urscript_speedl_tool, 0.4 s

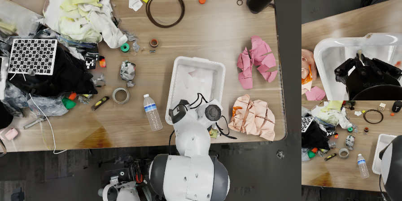R 243 1332 48, 0 100 0, -99 0 16, 14. Camera 1352, 0 100 10, 100 0 0

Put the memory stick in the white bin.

speedl(in_tool([0.001, 0.001, -0.002, 0.00, 0.00, 0.00]), a=5)
rq_move(118)
